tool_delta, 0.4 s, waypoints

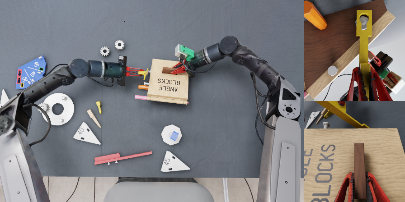R 79 907 224, -80 57 -21, 10 47 88, 12. L -57 883 213, 87 48 6, 11 -31 94, 10. Camera 995, -1 99 11, 100 1 0

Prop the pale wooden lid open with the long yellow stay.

R500500500500500500488 L496499504501499500490
